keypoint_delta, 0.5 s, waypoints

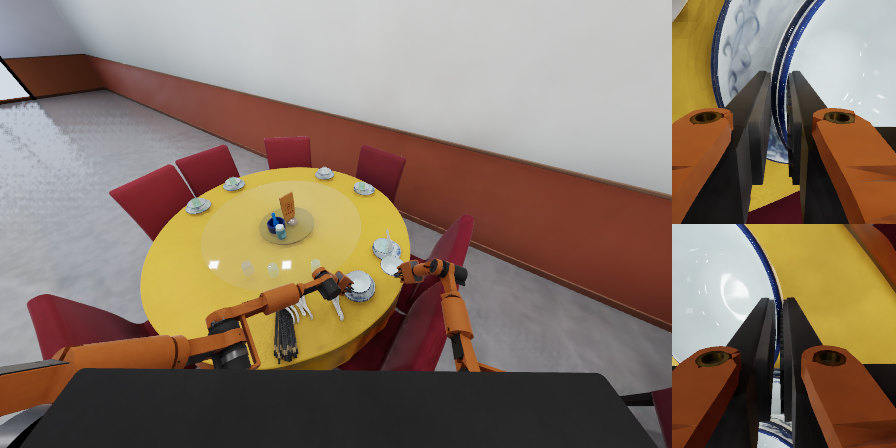R 287 845 560, -10 87 48, 18 49 -85, 3. L 70 885 511, 37 87 33, 64 -50 59, 7. Base. Camera 958, 0 68 73, 100 -1 0

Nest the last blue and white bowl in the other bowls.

R500491499500502495499497503 L500500500496503496504496504
